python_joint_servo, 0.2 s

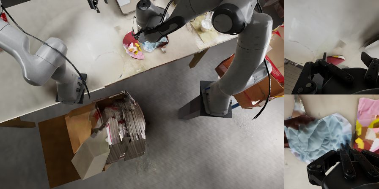R joints 33 32 24 -116 -22 143 45, 323 27 43, -1 -1 -100, -42 91 0, 9. L joints 65 58 -86 -124 40 112 69, 464 299 157, -26 -27 -93, 90 -42 -13, 88. Camera -304 -10 1147, 22 1 -98, 8 -100 0
right.servo_j([0.577, 0.554, 0.417, -2.021, -0.383, 2.490, 0.792])
right.gripper.move(0.009)
left.servo_j([1.140, 1.007, -1.493, -2.171, 0.701, 1.956, 1.197])
left.gripper.move(0.088)

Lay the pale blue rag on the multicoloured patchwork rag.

right.servo_j([0.587, 0.563, 0.415, -2.004, -0.386, 2.480, 0.795])
right.gripper.move(0.000)
left.gripper.move(0.087)
